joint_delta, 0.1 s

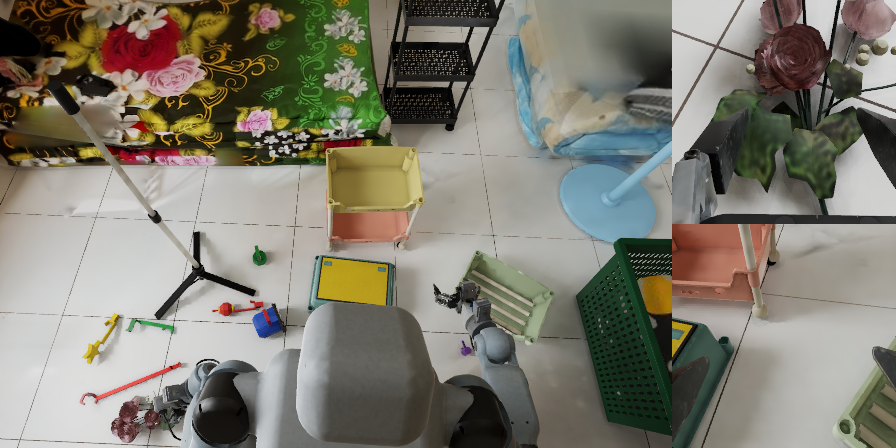R joints -94 55 38 106 28 -19 -13, 429 -329 241, 79 21 -57, 26 -97 0, 101. L joints 101 -74 -44 -90 -83 -27 -66, 1 562 49, -25 60 -76, 92 40 0, 70. Camera -48 40 1535, 45 1 -89, 6 -100 2

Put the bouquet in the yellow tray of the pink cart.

L492503499524492503516499
